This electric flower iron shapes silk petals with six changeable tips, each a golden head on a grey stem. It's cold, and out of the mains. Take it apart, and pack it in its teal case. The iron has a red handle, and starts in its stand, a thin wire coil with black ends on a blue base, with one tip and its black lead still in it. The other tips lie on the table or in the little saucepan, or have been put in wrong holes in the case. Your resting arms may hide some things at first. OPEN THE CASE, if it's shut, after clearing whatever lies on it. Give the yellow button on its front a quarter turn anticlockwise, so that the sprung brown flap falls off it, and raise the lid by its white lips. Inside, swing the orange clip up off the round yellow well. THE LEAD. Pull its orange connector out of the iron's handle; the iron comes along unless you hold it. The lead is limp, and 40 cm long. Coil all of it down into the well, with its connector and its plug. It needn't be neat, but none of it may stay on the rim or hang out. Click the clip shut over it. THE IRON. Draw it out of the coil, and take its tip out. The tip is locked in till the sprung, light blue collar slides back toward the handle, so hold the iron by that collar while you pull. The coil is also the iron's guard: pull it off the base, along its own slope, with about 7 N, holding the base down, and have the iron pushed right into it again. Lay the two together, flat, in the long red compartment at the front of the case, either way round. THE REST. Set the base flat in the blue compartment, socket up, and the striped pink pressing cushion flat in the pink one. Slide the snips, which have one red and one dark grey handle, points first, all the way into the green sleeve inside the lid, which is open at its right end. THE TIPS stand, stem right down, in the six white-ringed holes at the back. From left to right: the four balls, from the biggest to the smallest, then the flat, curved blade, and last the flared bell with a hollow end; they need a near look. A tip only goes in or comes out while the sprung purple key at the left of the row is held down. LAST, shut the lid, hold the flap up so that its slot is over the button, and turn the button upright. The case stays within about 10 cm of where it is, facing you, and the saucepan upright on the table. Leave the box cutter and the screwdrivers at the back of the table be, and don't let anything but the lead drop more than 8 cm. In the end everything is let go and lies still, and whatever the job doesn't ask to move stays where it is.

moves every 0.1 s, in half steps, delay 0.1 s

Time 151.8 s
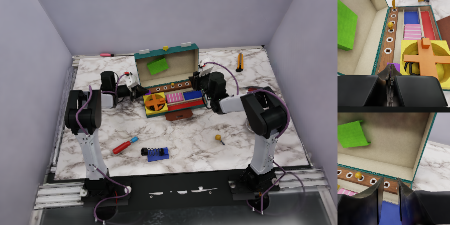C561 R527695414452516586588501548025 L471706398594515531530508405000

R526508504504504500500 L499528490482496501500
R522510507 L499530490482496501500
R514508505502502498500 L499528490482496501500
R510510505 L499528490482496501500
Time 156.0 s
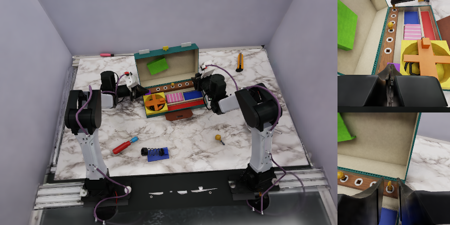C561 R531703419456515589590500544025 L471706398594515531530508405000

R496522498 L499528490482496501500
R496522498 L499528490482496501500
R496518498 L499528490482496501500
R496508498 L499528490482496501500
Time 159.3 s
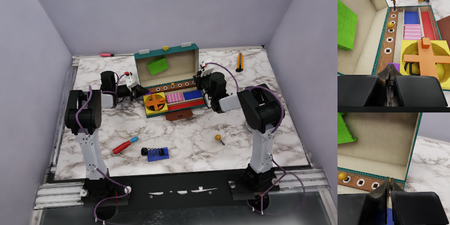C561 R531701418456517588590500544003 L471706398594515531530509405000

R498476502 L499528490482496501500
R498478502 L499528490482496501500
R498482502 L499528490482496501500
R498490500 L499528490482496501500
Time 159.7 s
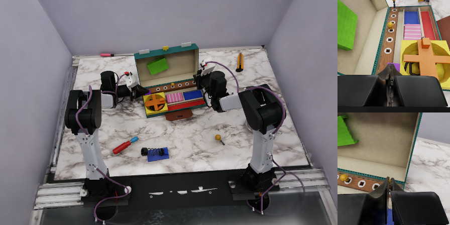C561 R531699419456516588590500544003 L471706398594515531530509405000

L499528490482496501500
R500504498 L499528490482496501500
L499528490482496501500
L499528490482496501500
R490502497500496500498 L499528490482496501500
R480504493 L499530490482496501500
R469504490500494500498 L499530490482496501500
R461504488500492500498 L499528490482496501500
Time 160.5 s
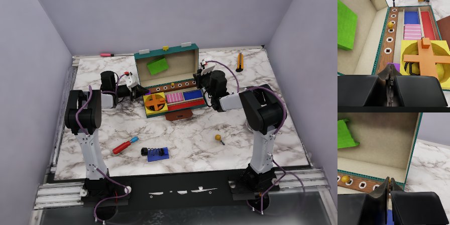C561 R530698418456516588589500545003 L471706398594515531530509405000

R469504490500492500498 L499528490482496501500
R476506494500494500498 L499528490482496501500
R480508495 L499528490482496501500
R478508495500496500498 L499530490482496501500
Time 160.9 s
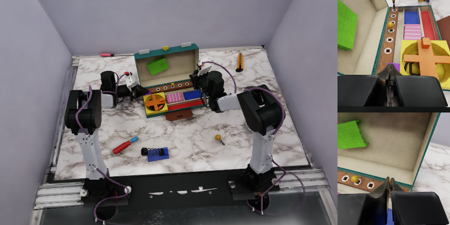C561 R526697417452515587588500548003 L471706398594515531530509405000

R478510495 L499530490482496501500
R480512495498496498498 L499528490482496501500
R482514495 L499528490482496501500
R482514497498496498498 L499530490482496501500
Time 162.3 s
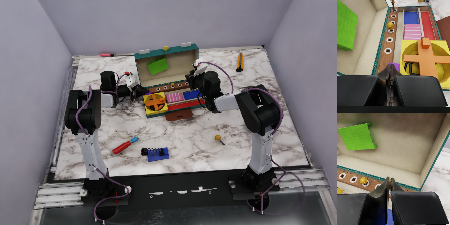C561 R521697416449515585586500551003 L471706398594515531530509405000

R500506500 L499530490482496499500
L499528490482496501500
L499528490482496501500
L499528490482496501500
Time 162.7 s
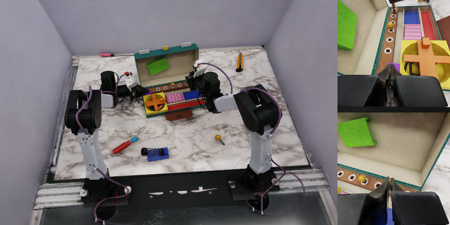C561 R521699416449516585586500551003 L471706398594515531530509405000

L499528490482496501500
R500504500 L499528490482496499500
R500512500 L499528490482496501500
R500516500 L499528490482496501500
R500520500 L499530490482496501500
R500514500 L499528490482496501500
R500512500 L499528490482496501500
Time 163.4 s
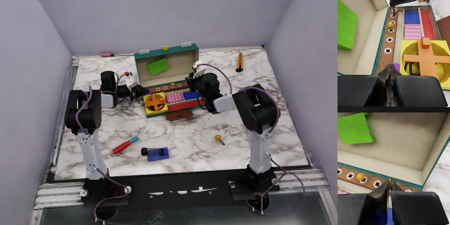C561 R521701416449517585586500551003 L471706398594515531530509405000

R502518500 L499530490482496501500
R502520498 L499528490482496501500
R502520498 L499528490482496501500
R504520496 L499528490482496501500
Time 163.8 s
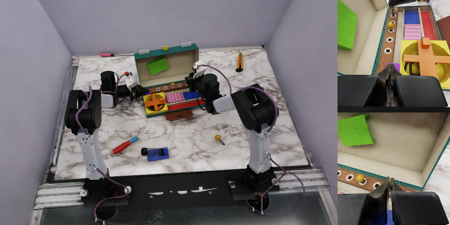C561 R520701416449514585586500551003 L471706398594515531530509405000

R504520496 L499528490482496501500
R504520496 L499528490482496501500
R504520494 L499528490482496501500
R504520494 L499528490482496501500
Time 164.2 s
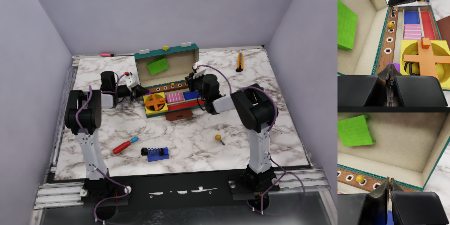C561 R520701416449513585586500551003 L471706398594515531530509405000

R504520494 L499528490482496501500
R504520494 L499528490482496501500
R504520494 L499528490482496501500
R504520494 L499528490482496501500
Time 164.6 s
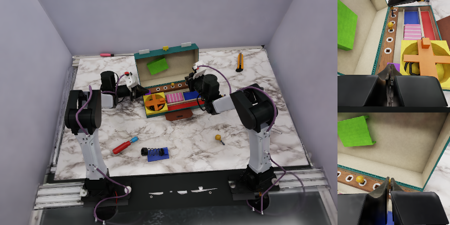C561 R520701417449513585586499551003 L471706398594515531530509405000

R504520494 L499530490482496501500
R504518494 L499528490482496501500
R504518494494500498498 L499528490482496501500
R505520492494500498498 L499528490482496501500
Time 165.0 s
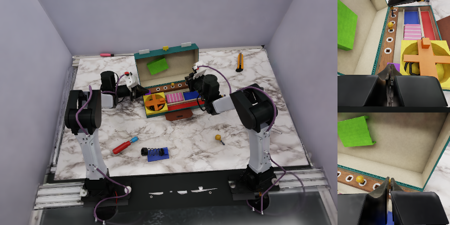C561 R520701416449512585586499551003 L471706398594515531530509405000

R507522490494500498498 L499528490482496501500
R507522491494500498498 L499528490482496501500
R505522492492500497498 L499530490482496501500
R506522494492500497498 L499528490482496501500
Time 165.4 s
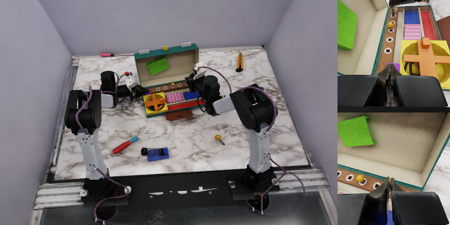C561 R520701416449511585586499551003 L471706398594515531530509405000

R506522496492500497498 L499528490482496501500
R504522496492500497498 L499528490482496501500
R504522496492500497498 L499528490482496501500
R506522496492500497498 L499528490482496501500
R506522496492500497498 L499528490482496501500
R506520496492500497498 L499528490482496501500
R506520496492500497498 L499528490482496501500
R504518496494502496498 L499530490482496501500
R504518496494500496498 L499528490482496501500
R504516496494500498498 L499528490482496501500
R504518496494500498498 L499528490482496501500
R502516494494500498498 L499528490482496501500
R500516494494500496498 L499528490482496501500
R502516494494500496498 L499530490482496501500
R502516496494500496498 L499530490482496501500
R504516496494500496498 L499528490482496501500
R502518496494500496498 L499528490482496501500
R502510496494500496498 L499528490482496501500
R500504496494500498498 L499528490482496501500
R502496498494500498498 L499528490482496501500
R502490500494500498498 L499528490482496501500
R502484500 L499530490482496501500
R502478500 L499528490482496501500
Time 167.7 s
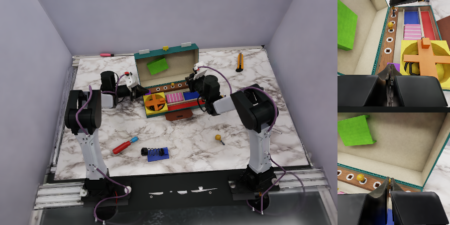C561 R521701416449513585586500551003 L471706398594515531530509405000

R504472500 L499528490482496501500
R508466499 L499528490482496501500
R504468500 L499528490482496501500
R500470498 L499528490482496501500
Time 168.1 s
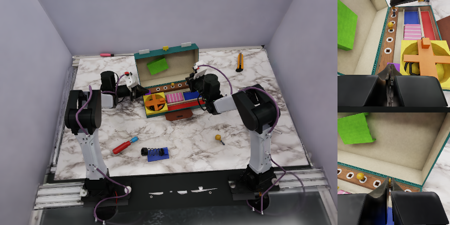C561 R521701415449516584586500552003 L471706398594515531530509405000

R496470500506500502498 L499528490482496501500
R492470501508502503498 L499528490482496501500
R494470500508502503498 L499528490482496501500
R496470502506502504498 L499530490482496501500
R496470502508502503498 L499528490482496501500
R496470502508502503498 L499528490482496501500
R496470502508502503498 L499528490482496501500
R496470502508502503498 L499528490482496501500
R496470502508502503498 L499528490482496501500
R496472504506502504498 L499528490482496501500
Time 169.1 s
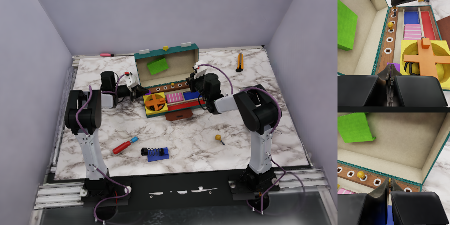C561 R521701415449518584585500552003 L471706398594515531530509405000

R496474504506502504498 L499528490482496501500
R496474504506500504498 L499528490482496501500
R496476506508500503498 L499528490482496501500
R496476506508500503498 L499528490482496501500
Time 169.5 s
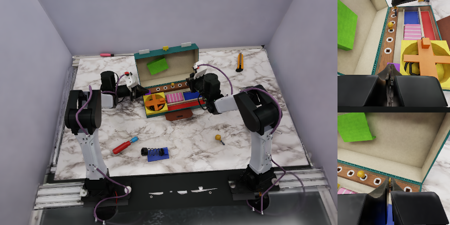C561 R522701414450519584586500551003 L471706398594515531530509405000

R496476506508500503498 L499528490482496501500
R496476506508500503498 L499528490482496501500
R496476506508500503498 L499528490482496501500
R496476506508500503498 L499528490482496501500
R496478506508500503498 L499528490482496501500
R496478506506500504498 L499528490482496501500
R496478506506500504498 L499528490482496501500
R496478506506498504498 L499528490482496501500
R496478506506500504498 L499528490482496501500
R496478504506500504498 L499528490482496501500
R496480504506498504498 L499528490482496501500
R498480506506500504498 L499528490482496501500
R498480506506500504498 L499528490482496501500
R498484504 L499530490482496501500
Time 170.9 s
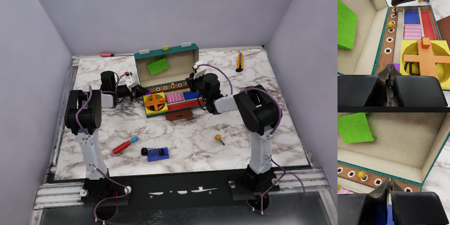C561 R521700414450518585586500551003 L471706398594515531530509405000

R500488504 L499528490482496499500
R500492504 L499528490482496501500
R500496502 L499528490482496501500
L499528490482496501500
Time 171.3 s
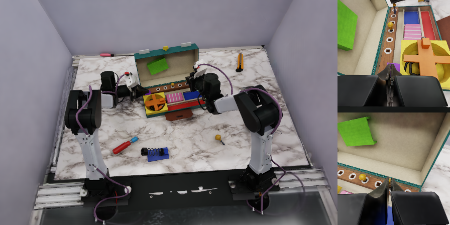C561 R521699415450515585586500551003 L471706398594515531530509405000

L499528490482496501500
R500506502 L499528490482496501500
R500512502 L499528490482496501500
R500520502 L499528490482496501500
R500526502 L499528490482496501500
R500532500 L499528490482496501500
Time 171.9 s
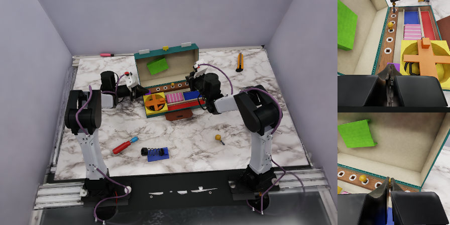C561 R521698415449514585586499551003 L471706398594515531530509405000

R502542500 L499528490482496501500
R502552498494500496498 L499528490482496501500
R502558498492500497498 L499528490482496501500
R502560496490500495498 L499528490482496501500
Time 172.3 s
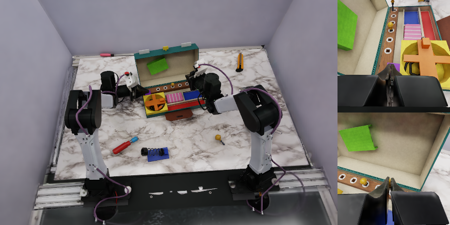C561 R521696415449511586586499551003 L471706398594515531530509405000

R504556496490500495498 L499528490482496501500
R504550496490500497498 L499528490482496501500
R504550496492500497498 L499528490482496501500
R504550496492500497498 L499528490482496501500
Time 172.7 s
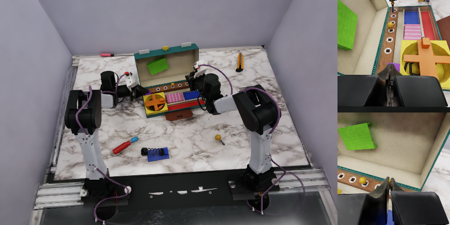C561 R521697415449511585586499551003 L471706398594515531530509405000

R504546496492500497498 L499528490482496501500
R504534496492500497498 L499528490482496501500
R504518496494500496498 L499528490482496501500
R504520494494500496498 L499528490482496501500
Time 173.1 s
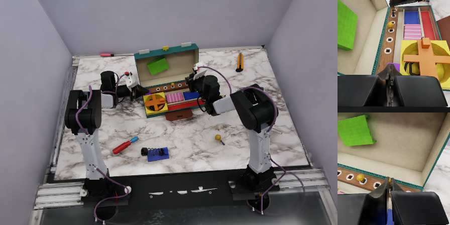C561 R521701416449512585586499551003 L471706398594515531530509405000

R504518494494500496498 L499528490482496501500
R504518494494500496498 L499528490482496501500
R504518496494500496498 L499528490482496501500
R504518496494500496498 L499528490482496501500
R502518494494500496498 L499528490482496501500
R502518494494498498498 L499528490482496501500
R502516494494498498498 L499528490482496501500
R502516496494500498498 L499528490482496501500
R502516494494500496498 L499528490482496501500
R502516494 L499528490482496501500
R504516496 L499528490482496501500
R504516496 L499528490482496501500
R502516496 L499528490482496501500
R502516496 L499528490482496501500
R502514496 L499528490482496501500
R502512496 L499528490482496501500
R502512496 L499528490482496501500
R502512496 L499528490482496501500
R502512496 L499528490482496501500
R502512496 L499528490482496501500
R502512496 L499528490482496501500
R502512496 L499528490482496501500
R502512498 L499528490482496501500
R502512498 L499528490482496501500
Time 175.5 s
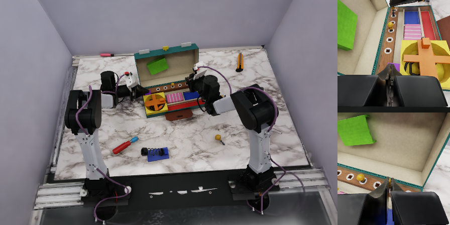C561 R521701415449513585586499551003 L471706398594515531530509405000

R502510498 L499528490482496501500
R504512494 L499530490482496501500
R505516492 L499528490482496501500
R505516492 L499528490482496501500
R502514494 L499528490482496501500
R502514496 L499530490480496501500
R502514496 L499530490482496501500
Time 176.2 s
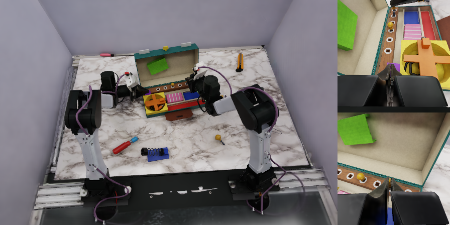C561 R521701415449513585586499551003 L471706398594515531530509405000

R504514496 L499528490482496501500
R502514496 L499528490482496501500
R502514496 L499528490482496501500
R502514496 L499528490482496501500
R502514496 L499528490482496501500
R502514496 L499528490482496501500
R502514496 L499528490482496501500
R502514496 L499528490482496499500
R502514496 L499530490482496501500
R506514500 L499528490482496501500
R508514501 L499528490482496501500
R506514504 L499528490482496501500
R502514504 L497528490480496501500
R502514504 L499528490482496501500
R502514504 L499528490482496501500
R502514504 L499528490482496501500
R502514504 L499528490482496501500
R502514504 L499528490482496501500
R502514502 L497528490482496501500
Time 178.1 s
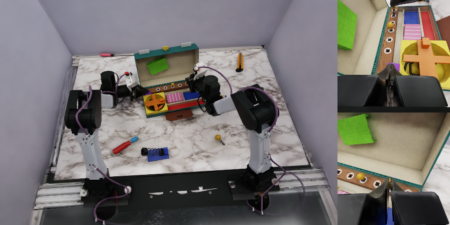C561 R521701415449513585586500551003 L472706398594515531530508405000

R502512502 L497528490482496501500
R502512502 L499528490482496501500
R500510500 L499528490482496501500
R500510498 L499528490482496501500
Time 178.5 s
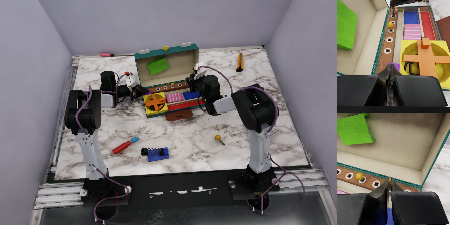C561 R521702415449514585586499551003 L472706398594515531530508405000

L499528490482496501500
R498492500 L497528490482496501500
R496492500 L497528490482496501500
R498492500 L499528490482496501500
R498492500 L497528490482496501500
R496492500 L497528490482496501500
R498492500 L499528490482496501500
R498492500 L497528490482496501500
R498492500 L497528490482496501500
R498494500 L499528490482496501500
R498498502 L499528490482496501500
R498502502 L497528490482496501500
R498506504 L497528490482496501500
R496510504 L497528490482496501500
R498510504 L497528490482496501500
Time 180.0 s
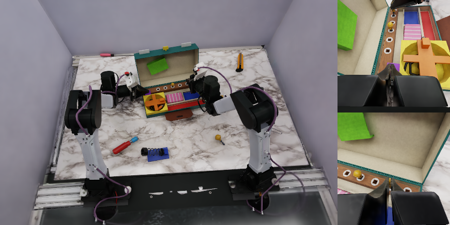C561 R522704415449516585586499551003 L472706398594515531530508405000

R498508504 L499528490482496501500
R498508504502500502514 L499528490482496501500
R498508504502500502508 L497528490482496501500
R498504504502500502506 L497528490482496501500
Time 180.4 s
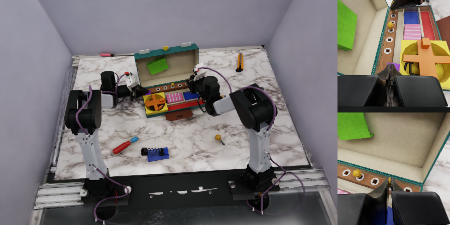C561 R522707415450518584586500551009 L472706398594515531530508405000

R493460512512500507500 L497528490482496501500
R495462512510500507500 L499528490482496501500
R495464512510500505500 L499528490482496501500
R495464512510500505500 L499528490482496501500
R509478487498500500500 L497528490482496501500
R524492464486502495500 L497528490482496501500
R524494464484502495500 L497528490482496501500
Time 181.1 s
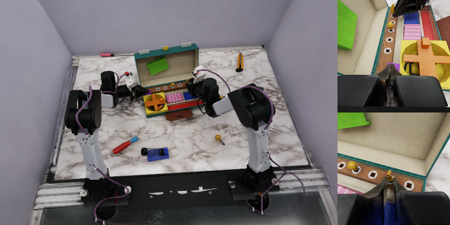C561 R522710414450521584586500551011 L472706398594515531530508405000

R533494458471504490500 L499528490482496501500
R540490463465506486500 L499528490482496501500
R550466471463510486500 L497528490482496501500
R558466472459510483500 L497528490482496501500
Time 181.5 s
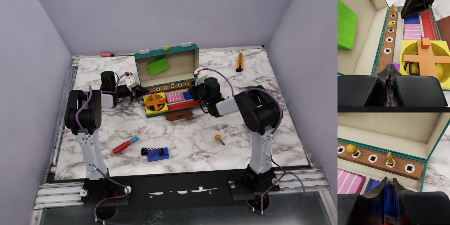C561 R527714407453538579586503550011 L472706398594515531530508405000

R559464482459512483523 L499528490482496501500
R557454488461512484523 L497528490482496501500
R555450488463510484517 L497528490482496501500
R561450486463512482500 L497528490482496501500
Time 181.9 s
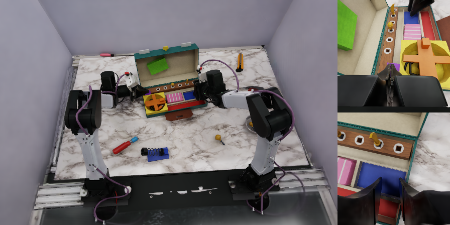C561 R534714403461562568589507545033 L472706398594515531530508405000

R569456485461512481500 L497528490482496501500
R577462483458514477500 L497528490482496501500
R583468481458514475500 L497528490482496501500
R571472481458512475500 L499528490482496501500
